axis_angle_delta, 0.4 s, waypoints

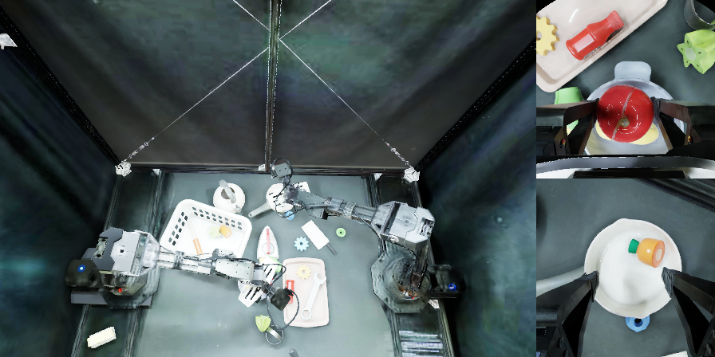R 298 -54 68, 44 21 -87, 41 -91 -1, 60. L -31 6 71, -6 -25 -97, -82 57 -10, 49. Camera -167 15 1137, 45 -1 -89, 1 -100 2

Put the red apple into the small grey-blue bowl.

right position: 0.0 0.0 0.0; rotation: 0.66 -0.60 0.46 0.1
left position: -0.1 0.2 -1.5; rotation: 0.34 0.67 -0.67 0.3; gripper: 4.0
